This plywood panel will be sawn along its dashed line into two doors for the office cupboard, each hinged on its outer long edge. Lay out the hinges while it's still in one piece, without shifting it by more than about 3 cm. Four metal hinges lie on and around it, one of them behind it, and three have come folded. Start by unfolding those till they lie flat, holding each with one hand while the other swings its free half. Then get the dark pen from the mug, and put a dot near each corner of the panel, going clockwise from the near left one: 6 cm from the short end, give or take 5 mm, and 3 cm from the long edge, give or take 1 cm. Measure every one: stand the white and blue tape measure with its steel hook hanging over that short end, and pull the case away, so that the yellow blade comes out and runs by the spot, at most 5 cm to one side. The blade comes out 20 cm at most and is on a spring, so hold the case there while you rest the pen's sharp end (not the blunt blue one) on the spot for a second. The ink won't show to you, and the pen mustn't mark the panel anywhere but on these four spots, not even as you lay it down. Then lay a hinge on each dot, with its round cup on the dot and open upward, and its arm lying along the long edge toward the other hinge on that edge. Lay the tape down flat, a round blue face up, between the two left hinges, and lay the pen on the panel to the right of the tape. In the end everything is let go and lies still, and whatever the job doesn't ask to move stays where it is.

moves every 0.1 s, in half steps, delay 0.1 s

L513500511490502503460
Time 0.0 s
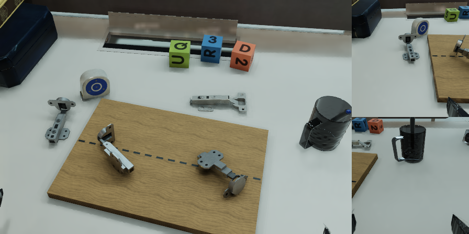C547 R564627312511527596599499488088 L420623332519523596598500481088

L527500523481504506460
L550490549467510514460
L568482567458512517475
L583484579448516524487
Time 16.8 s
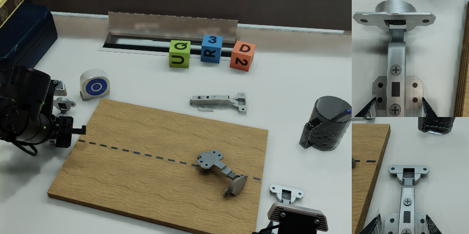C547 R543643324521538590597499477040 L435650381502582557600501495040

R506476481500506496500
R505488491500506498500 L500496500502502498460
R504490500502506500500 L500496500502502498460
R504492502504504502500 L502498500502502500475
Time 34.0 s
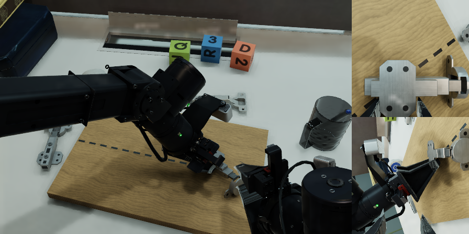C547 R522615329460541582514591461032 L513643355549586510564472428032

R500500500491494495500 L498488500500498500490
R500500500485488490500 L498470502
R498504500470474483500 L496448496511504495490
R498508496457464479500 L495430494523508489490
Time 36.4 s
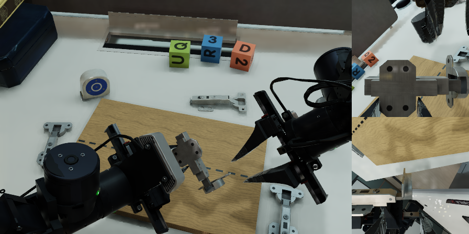C547 R522613331428569501547550427032 L501615340576517562549548427032

L500494500
hold
hold
hold
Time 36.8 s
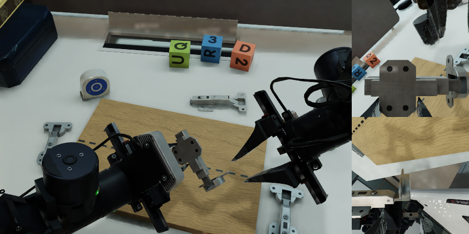C547 R522613331428569501547550427032 L501615340576516563549548427032

hold
R490514503500498502500
R481528508500496504500
R475536509
R471538507
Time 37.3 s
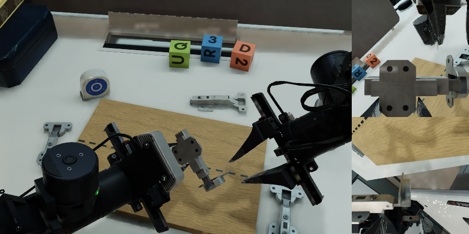C547 R519617332427568501547551428032 L501614340576516563549548428032

R472530505
R476528505
R483524506
R487524506
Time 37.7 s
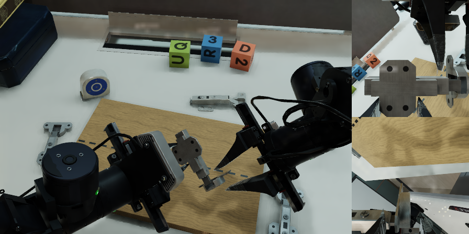C547 R515621332427568501547552428032 L501614340576516563549548428032

R492516503
R496508502
R500506502500500498468
R500506502500498498468
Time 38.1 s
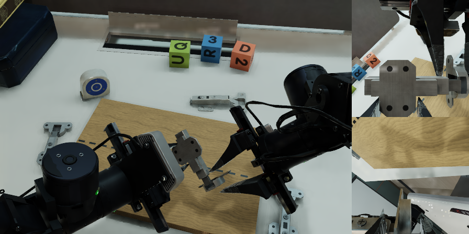C547 R514622332426568501547551428018 L501615340576516563549548427032

R500506502500498498482
R500504502500500498490
R500504502500500498490
R500504502500500500490
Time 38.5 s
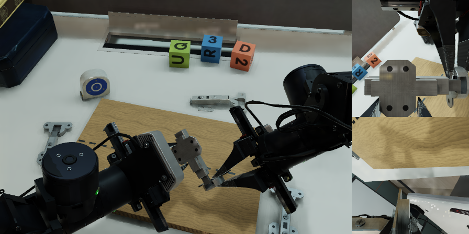C547 R514622332427568500547551428011 L501615340576517563549549428032

R502506500488512499490
R504504496474526499490
R503504492456544499490
R503504488444554500490
R503502488438560501490
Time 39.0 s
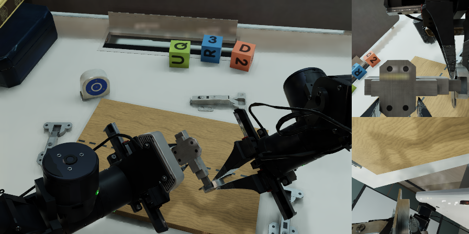C547 R514623331427568500530532410011 L501615340576517563549549427032

R501500488438562501490
R499498488436562501490
R499496488436562501490 L500496502
R497496490436562501490 L500496502
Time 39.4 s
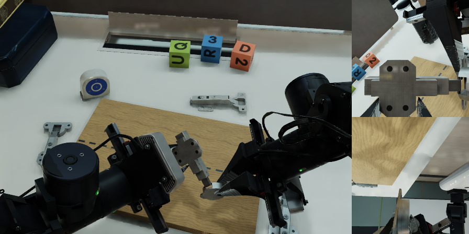C547 R514623328427568500494493400011 L501615340576517562548549427032

R495494491436562501490 L498496502
R493494491436562499490 L498498502
R493492493436562499490
R493494495450550500490
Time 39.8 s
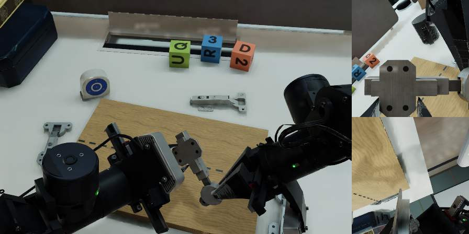C547 R513621327427569501459457419011 L501615340577517562548549427032

R495498494462538500490
R498500498480520500490
R498500500490510499490
R498500500494508501490
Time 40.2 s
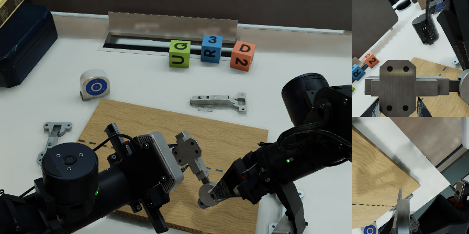C547 R512621326428569501449447432011 L501615340577517562549548427032

R500502500494506501490
R500502500494506501490
R500502500494506501490
R500500500496504500490
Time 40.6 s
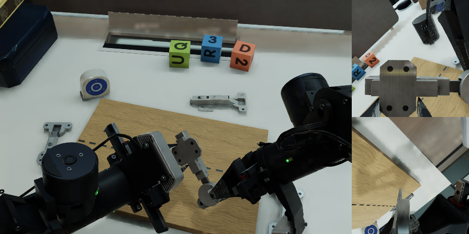C547 R512621326428569501448447433011 L501615340576517562549548427032

hold
hold
R500500500498502500521
R500500498498502500521
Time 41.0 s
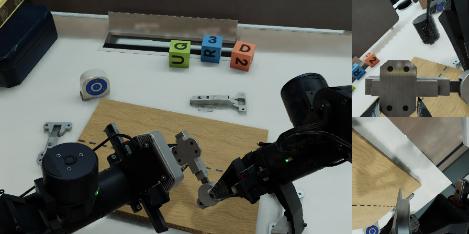C547 R512621326427569501447445435016 L501614340576516563550548428032

R500500498502498500516
R500500500504496500500 L498512500
R500498500504496500500 L498514500
L498510500
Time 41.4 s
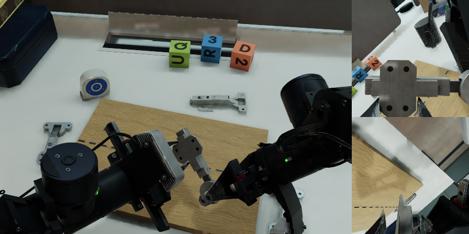C547 R512621326428569501446445436032 L501614340576515563550548428032

L500506500
hold
hold
R506494499
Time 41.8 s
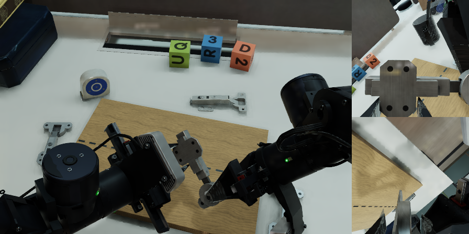C547 R512621326428569501447445435032 L501614340576516562549548427032

R512488499
R522478498502498500500
R530468499
R534452496512496497505 L500502500487500489490
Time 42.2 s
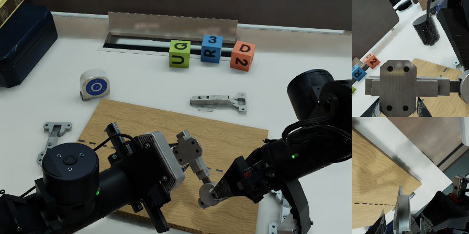C547 R515618326428569501447446434032 L501614340576516562549548427032

R535438492519492494505 L502502498474500481490
R523436491538482484500 L506500497454498465490
R513446492550476476500 L508500495439498455490
R502462496561474471500 L508500495430496449490
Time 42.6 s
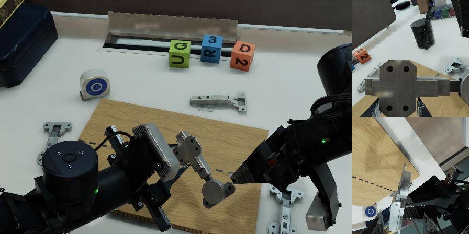C547 R520605325432573511450466421036 L502614340579517559556521420032

R498472500567472470500 L507502493426496450490
R497482506573474468500 L509502493424496450490
R499490510575478470500 L507502493424496450490
R497490512575482472500 L507500493424496452490
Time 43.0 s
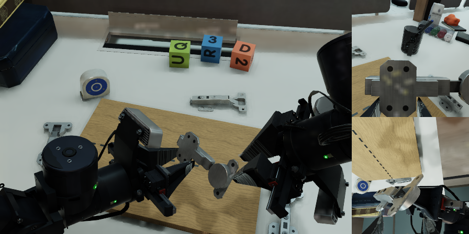C547 R519601323441575529461505408036 L503615339582518555558474423032

R498486516576484473500 L508498495422496454490
R496484517578488475500 L509498495422498454490
R496482517578492477500 L507502493421498456490
R496476517576496481500 L507502493421496458490
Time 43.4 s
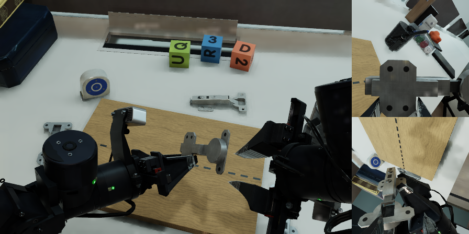C547 R517600323448563558478555420036 L504615338586519548543423453032

R496472519575498484500 L509498493421496458490
R496472517569502488500 L508500495430496464490
R496472515561506491500 L506500495438498471490
R496474515560510493500 L506496497455498477490
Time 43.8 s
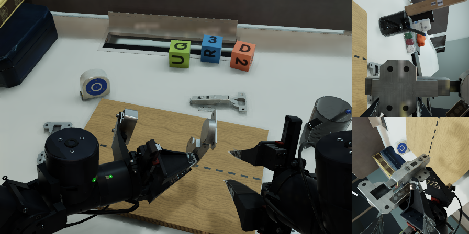C547 R516599323450543575485581444036 L505616338588520542527404489032

R496478515562512495500 L504496498464498482490
R497476512562514499500 L502498498479500490490
R499470510561516503500 L502496498491500495490
R501466508549514507500
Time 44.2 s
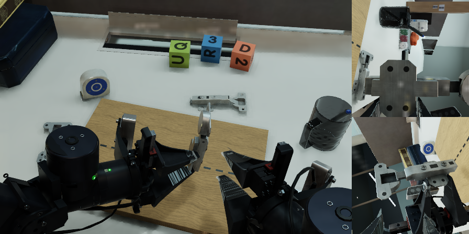C547 R514599324454517587487596475036 L506616337590520540518402508032

R505466506535512506500
R506472503521508506500
R506482503512506503500
R504490504506504501500
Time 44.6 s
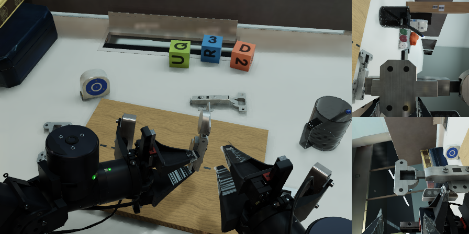C547 R513596324458500591484599493036 L506616337590520539517402509032

R504492502
R504492502
R504492502
R504494502
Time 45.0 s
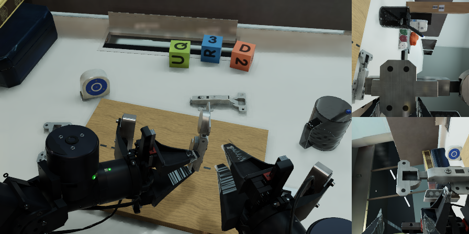C547 R513596325459499591484599494036 L506616337590520540517402509032

hold
hold
hold
R492500515500504500500
